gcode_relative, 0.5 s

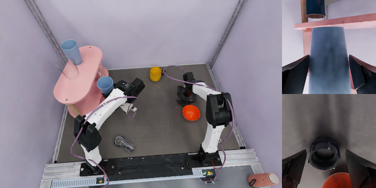R 392 -279 25, 30 -5 -95, -20 -98 -1, 75. L 359 206 262, 51 56 -65, -74 67 0, 73. Camera -138 42 972, 55 -2 -84, -7 -100 -2

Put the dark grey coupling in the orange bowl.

T1 G91 G1 X0.2 Y-0.2 Z0.0 A0.0 B0.0 C0.0 S74.7
T2 G91 G1 X-1.3 Y0.1 Z-11.4 A-1.4 B2.1 C0.1 S32.1
